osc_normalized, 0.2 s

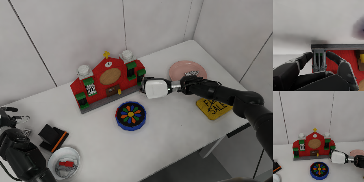R 590 -170 34, 79 -2 -61, 2 100 1, 31, tips -8 125 177, -7 177 178, -9 118 108, -35 125 113, -59 129 105. L 649 370 123, 45 -46 -77, 83 53 18, 46, tips 9 115 182, 9 184 180, 12 122 112, 39 125 116, 64 129 106. Camera 92 140 789, 53 -28 -80, -46 -89 0

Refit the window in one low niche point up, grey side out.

[-0.001, 0.005, 0.003, -0.003, -0.009, 0.000, 0.70, 0.000, 0.000, 0.000, 0.000, 0.000, 0.000, 0.000, 0.000, 0.000, 0.000, 0.000, 0.000, 0.000, 0.000, 0.000, -0.044, 0.123, -0.117, 0.005, 0.081, 0.131, -0.01, 0.000, 0.000, 0.000, 0.000, 0.000, 0.000, 0.000, 0.000, 0.000, 0.000, 0.000, 0.000, 0.000, 0.000, 0.000]
